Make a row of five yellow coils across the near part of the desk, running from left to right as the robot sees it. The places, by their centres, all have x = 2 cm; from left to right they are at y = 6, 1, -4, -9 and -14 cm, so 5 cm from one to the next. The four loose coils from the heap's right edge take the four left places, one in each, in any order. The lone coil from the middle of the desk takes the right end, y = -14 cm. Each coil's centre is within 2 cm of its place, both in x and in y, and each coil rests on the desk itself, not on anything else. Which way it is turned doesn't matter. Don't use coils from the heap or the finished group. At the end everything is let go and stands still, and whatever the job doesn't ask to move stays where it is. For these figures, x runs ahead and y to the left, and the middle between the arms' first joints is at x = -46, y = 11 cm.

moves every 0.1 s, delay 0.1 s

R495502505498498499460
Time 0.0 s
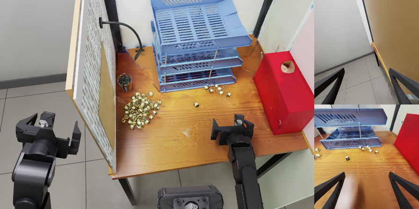C559 R569717361496537593600500505099e584713242 L436654330497537593595529491099e416700243

R489503509496496499460
R483503518493492498460
R479504522490489497465
R482504523489488496480
R482505520489488496493
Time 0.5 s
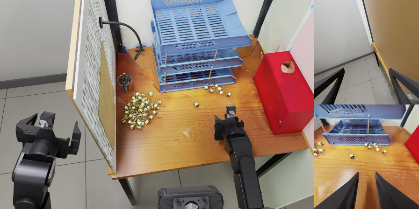C559 R562719367487549586599498516032e586713251 L436654330497537593595529491099e416700243

R483506518489488496500
R483507518488488496500
R484506520488488496500
R485505519489490497500
R491505513493494498500
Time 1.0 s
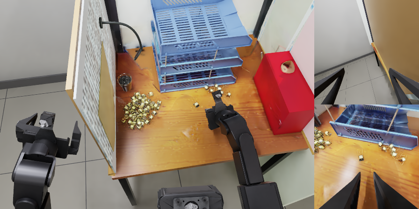C559 R553722375474567570593497537028e590709269 L436654330497537593595529491099e416700243

R491506510494495498500
R492507508494495498500
R491503510496495499500
R494501509497496499500
R495503506496497499500
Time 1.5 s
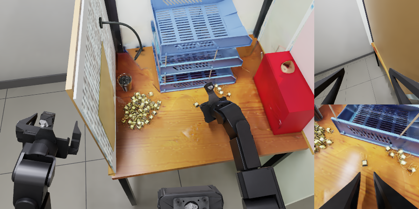C559 R549723380470573561589498546028e590706279 L436654330497537593595529491099e416700243

R497502504497499500500
R496501504498499500500
R494502504498498500500
R492502506498497500500
R493500505
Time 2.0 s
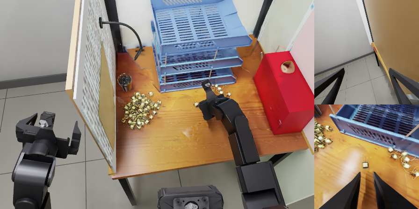C559 R548724382469576557588499548028e590704282 L436654330497537593595529491099e416700243

R495501502
R496501500
R496500500
R496500500
R496500500
R498500501
R498499501
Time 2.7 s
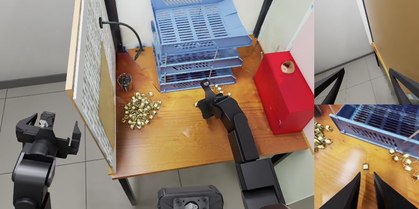C559 R547725383469577556587499549028e590704284 L436654330497537593595529491099e416700243

hold
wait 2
R497505502500499500500
R495510504500498500500
R495514505499498500500
R496513504499498500500
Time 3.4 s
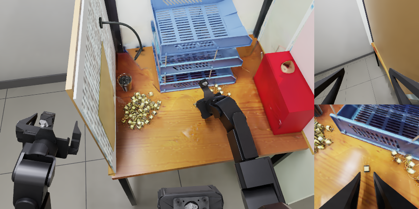C559 R546727384467576556586500551028e590703285 L436654330497537593595529491099e416700243

R497511504
R497509503
R497508503
R496507503
R496507503
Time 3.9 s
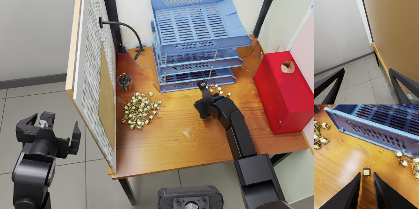C559 R545731386466577555585501552028e590702287 L436654330497537593595529491099e416700243

R495507503
R496505501
R497503500
R498501500
R498501500
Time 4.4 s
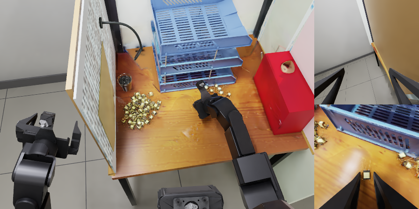C559 R544733387466577554585501552028e589702288 L436654330497537593595529491099e416700243

R498501500
R498501500
R498501500
hold
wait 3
R499499500500500500477
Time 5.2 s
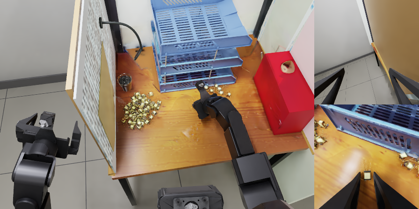C559 R544733387466577554585500552028e589702288 L436654330497537593595529491099e416700243

R500500500500500500478
R500500500500500500489
R500500500500500499494
R500500500500500499494
R499499500500500500494
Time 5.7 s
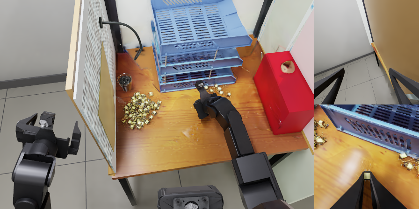C559 R544733387467577555585500552012e588702288 L436654330497537593595529491099e416700243

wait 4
R502492498
R503484495
R511478491
R519475488
R533486482
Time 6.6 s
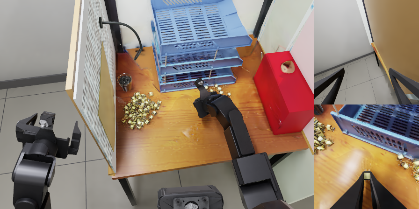C559 R543727385466577553584500554012e589702287 L436654330497537593595529491099e416700243

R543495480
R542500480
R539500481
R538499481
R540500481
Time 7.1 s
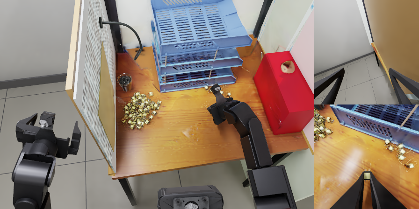C559 R557725376465577554584501554007e599703277 L436654330497537593595529491099e416700243

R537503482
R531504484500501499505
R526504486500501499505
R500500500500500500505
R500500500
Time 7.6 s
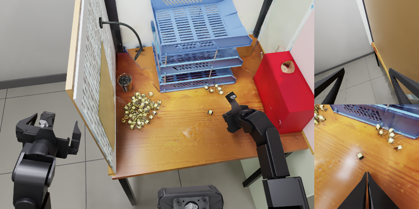C559 R569727369466577554585501553002e606702269 L436654330497537593595529491099e416700243

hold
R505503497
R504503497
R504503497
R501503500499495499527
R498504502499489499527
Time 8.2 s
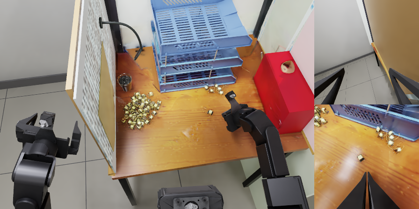C559 R567726370464576554584501555008e607702271 L436654330497537593595529491099e416700243

R500504506499487498516
R503502509500486498500
R502503508499485498500
R503505507498486498500
R503504507499487498500
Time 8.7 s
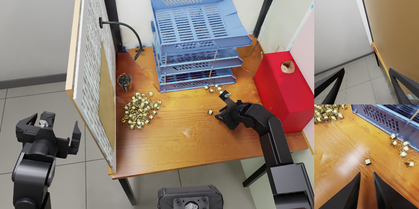C559 R563726371451576542566500575029e611697279 L436654330497537593595529491099e416700243

R503504506499488498500
R504504505499492499500
R504503505499493499500
R503504505499492498500
R505503506499494498500
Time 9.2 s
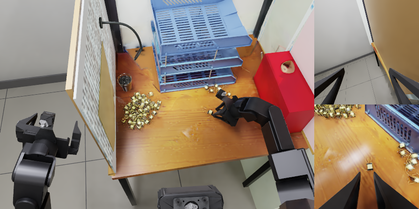C559 R560727373444576532549500587029e613691287 L436654330497537593595529491099e416700243

R507502505
R509504501
R508503500
R508502500
R507502500
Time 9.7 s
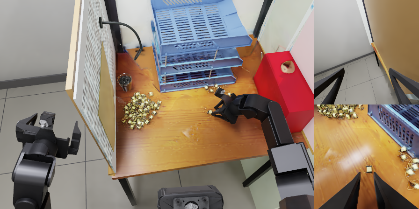C559 R560727375442576529546501589029e613689291 L436654330497537593595529491099e416700243

R506502500
R503501500
hold
hold
R497504503500498500500
R494507506500497500500
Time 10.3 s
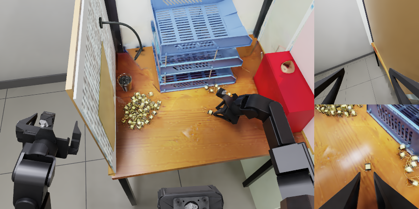C559 R561728374443577529546500589029e613688291 L436654330497537593595529491099e416700243

R493505507
R492504505500498501500
R488506502
R487506502
R487504502
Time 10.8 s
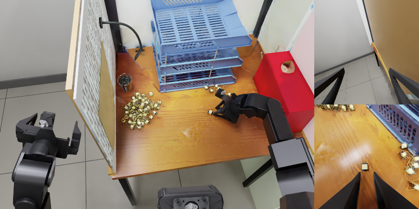C559 R562731376444578527543500590029e613687294 L436654330497537593595529491099e416700243

R488503503
R488504503
R488502502
R489500500
R491498500
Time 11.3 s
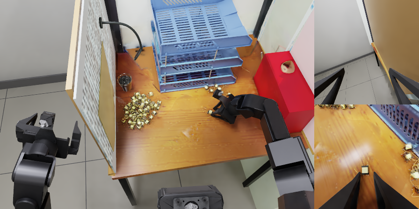C559 R560733377443578527543500590029e611687295 L436654330497537593595529491099e416700243

R491498501
R491498501
R491498501
R493498501
R496499500
hold
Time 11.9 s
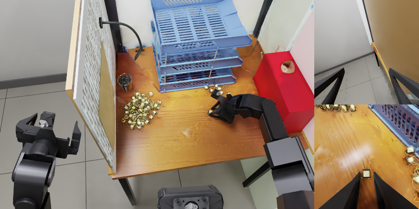C559 R558733377442577527542500591029e610687295 L436654330497537593595529491099e416700243

hold
R499500500500500500477
R499500500500500500477
R499499500500500500488
R500499500500500500494
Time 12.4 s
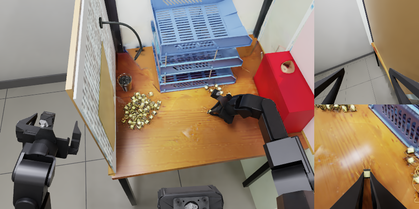C559 R558733377442577527542500591012e610687295 L436654330497537593595529491099e416700243

R500499500500500500494
R500500500500500500494
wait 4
R503494499
R506488498
R513482495501505500490
R520478492501511500490
R527485486501514499490
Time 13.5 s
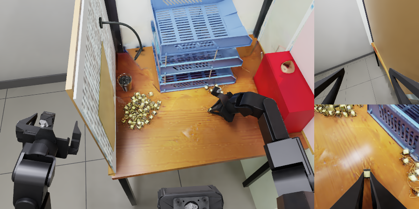C559 R559728377443577528547502589012e611688293 L436654330497537593595529491099e416700243

R526491485502516499490
R522494485502516500490
R520496484502516500490
R520501485501515499490
R517504486501512499490
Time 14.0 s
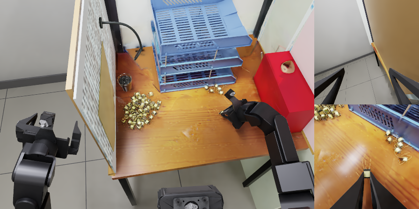C559 R569726371454577544570501571012e614695277 L436654330497537593595529491099e416700243

R513504489501509499490
R507506492501505500490
R502508495
R503509496500502500490
R504510496
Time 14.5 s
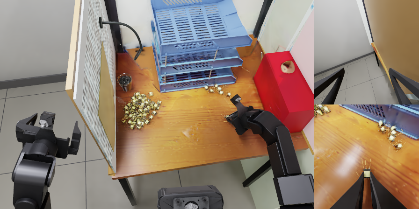C559 R573728368460577550578500563012e614698270 L436654330497537593595529491099e416700243

R503510495
R503511496
R503513497
R503514496
R502512495
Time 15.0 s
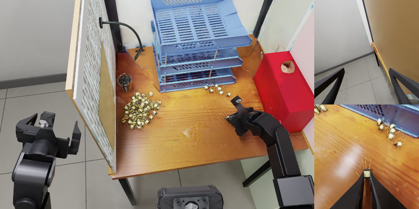C559 R574730368461576551579499562012e614698269 L436654330497537593595529491099e416700243

R502509495
R502508496
R502507496
R501506497
R501503498
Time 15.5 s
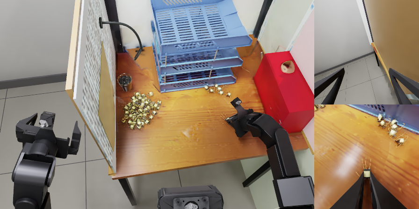C559 R574732367461577551579500561012e613699268 L436654330497537593595529491099e416700243

hold
hold
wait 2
R500500500500500500514
R500500500500500500509
R500500500500500500507
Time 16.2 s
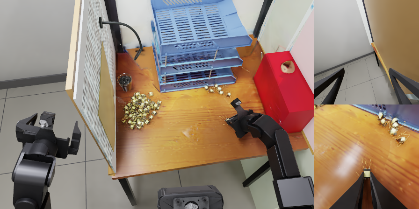C559 R575733367461577550579500561017e613699268 L436654330497537593595529491099e416700243

hold
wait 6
R500492500
R500483499
R492476501
R485471504
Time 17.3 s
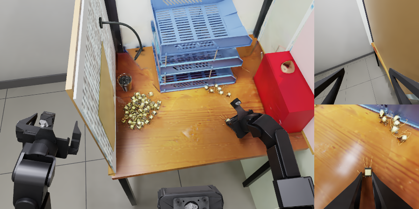C559 R575732366462579548579501561021e613699268 L436654330497537593595529491099e416700243

R471478505503498501500
R459483507503497501500
R460487508503496501500
R460489507503496501500
R463492507502496500500
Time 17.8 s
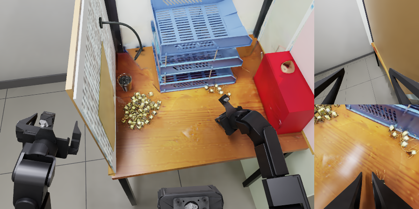C559 R562728367461578548578501563021e607702271 L436654330497537593595529491099e416700243

R458492507502495501500
R469492507502497501500
R471494506502497501500
R469497507501496499500
R459497507501495500500
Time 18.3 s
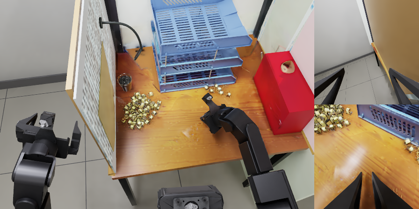C559 R547727368458578547574500567021e599704276 L436654330497537593595529491099e416700243

R469495507501497501500
R473498505500497501500
R471499506500497500500
R460497507501496500500
R468495506501496501500
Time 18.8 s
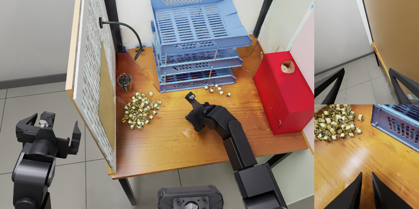C559 R531728370455578544571500571021e590705282 L436654330497537593595529491099e416700243

R471497506501497500500
R472499507501498499500
R465498506500496500500
R472495504500497501500
R483496506
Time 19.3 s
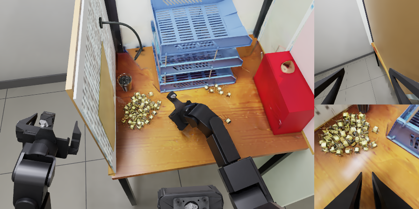C559 R516728372453578541567501575021e581704287 L436654330497537593595529491099e416700243

R486498506501499500500
R482497505
R485496505
R488496504
R493497504
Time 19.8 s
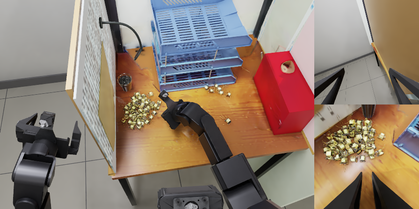C559 R509729373452578541566501575021e576704289 L436654330497537593595529491099e416700243

R492495504501499500500
R492495505
R490495505
R490495504
R493495504e501495508
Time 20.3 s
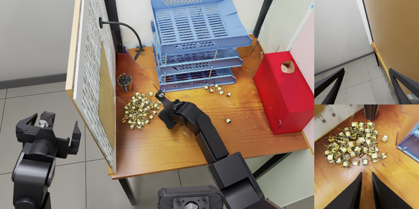C559 R506729373452578540565501576021e574704290 L436654330497537593595529491099e416700243

R497495504e503495508
R501495504
R505497505
R505497505
R505497505
R504498504
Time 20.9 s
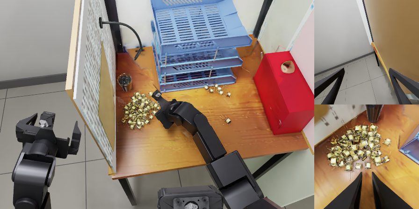C559 R504728373452577541565501576021e574703292 L436654330497537593595529491099e416700243

R502498502
hold
hold
R498501503500499499500
R494503505
R493506505
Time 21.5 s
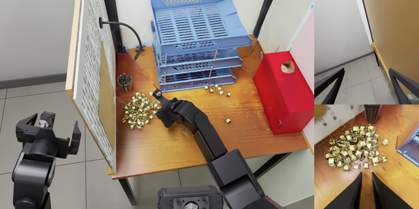C559 R504728375452578541565500576021e574702293 L436654330497537593595529491099e416700243

R491507503
R492506500
R491503501
R489503501e498496506
R489503501e498496506
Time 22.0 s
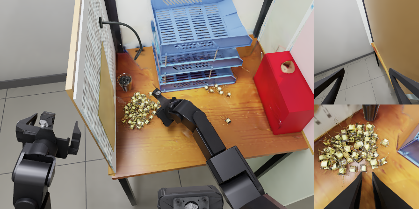C559 R504731377453578541565500576021e574701295 L436654330497537593595529491099e416700243

R492505500
R495506501
R496506499
R497506497
R497505496
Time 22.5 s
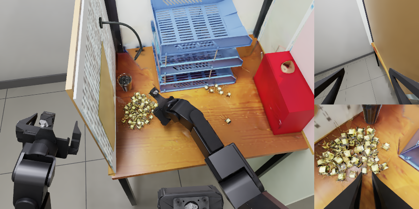C559 R502731378452577542565499576021e574699297 L436654330497537593595529491099e416700243

R497505497
R497504497
R497503497
R497503497
R498503497
R499503498
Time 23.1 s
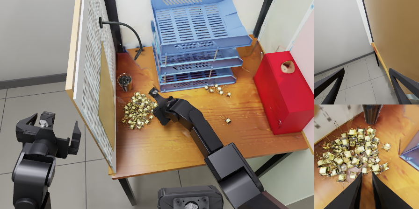C559 R501731378451577541565500576021e573699297 L436654330497537593595529491099e416700243

R500503498
R500503498
R500503498
R500503498
R500502498
R500502498
R500502498
R500502498
R500502498
R500502498
R500502497
R499502495
R498502495
R498502494
R497503496
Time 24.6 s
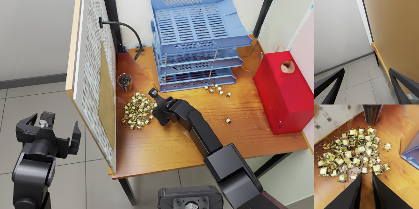C559 R501732378452577542565500576021e573700297 L436654330497537593595529491099e416700243

R496503498
R495503500e501496505
R495503503e501495507
R499497506
R501497505
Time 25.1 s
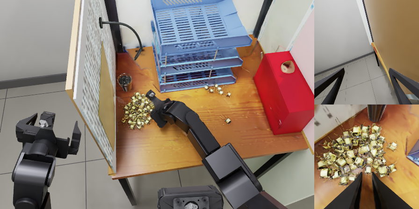C559 R499734377453578541565500576021e572699298 L436654330497537593595529491099e416700243

R502497505
R502497505
R502497505
R502497505
R502497505
R502497505
R502497505
R502497505
R502497505
R502497505
R502497505
R502496505
R501495505
R500495506
R499495507
R498495507
R497496507
R498496507
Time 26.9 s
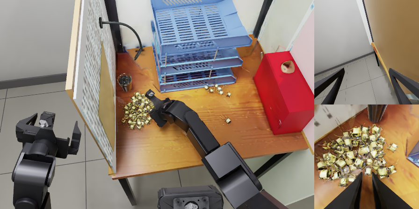C559 R498734377453578540564499577021e572699299 L436654330497537593595529491099e416700243

R498496506e503495507
R499496505e504495506
R501496504
R502495504
R502495505
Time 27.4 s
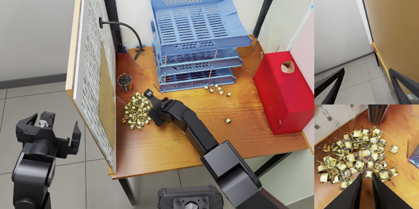C559 R497734378453578540565500576021e571698300 L436654330497537593595529491099e416700243

R502495505
R502495505
R502495504
R502495504
R502495505
R502495505
R502495504
R502495504501499501485
R502495505501499501485
R503495505501500501493
R505495506502501500494
R504495505501501500494
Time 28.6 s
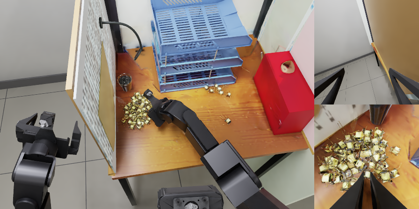C559 R496734378451578540564500577013e572698300 L436654330497537593595529491099e416700243

R504495505
R504496504
R502496503
R499496502
R499496501
R498496501
R498497501
R498498500
R499498500
R498497501
R498498500
R498498500
R498499500
R498499500
hold
R502494497
R506489495
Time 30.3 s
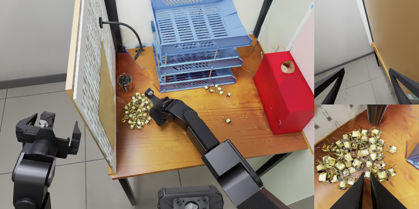C559 R497733378452578540564500577013e573698300 L436654330497537593595529491099e416700243

R513482490
R525482487
R534489484501502500490
R536493483
R526498486500502501490
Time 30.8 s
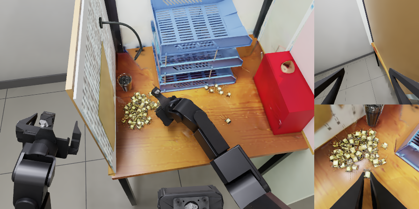C559 R505724373452578541564499577013e579700296 L436654330497537593595529491099e416700243

R528502487
R528503486500502500490
R528506488
R524509489
R518508491
